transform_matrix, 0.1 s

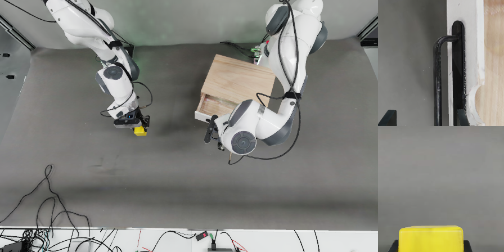R 519 -261 169, 31 1 -95, 1 -100 -1, 52. L 557 159 211, -39 -2 -92, -87 33 36, 52. Camera 823 27 1040, -34 -4 -94, 0 100 -4
right matrix: 0.951 0.014 0.309 0.519 0.010 -1.000 0.013 -0.261 0.310 -0.009 -0.951 0.169; gripper: 0.052
left matrix: -0.299 -0.872 -0.388 0.557 -0.943 0.332 -0.020 0.159 0.146 0.359 -0.922 0.211; gripper: 0.052

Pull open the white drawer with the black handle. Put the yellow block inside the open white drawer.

right matrix: 0.951 0.014 0.309 0.518 0.010 -1.000 0.014 -0.260 0.310 -0.011 -0.951 0.168; gripper: 0.012
left matrix: -0.306 -0.889 -0.340 0.568 -0.942 0.335 -0.028 0.162 0.139 0.312 -0.940 0.228; gripper: 0.083
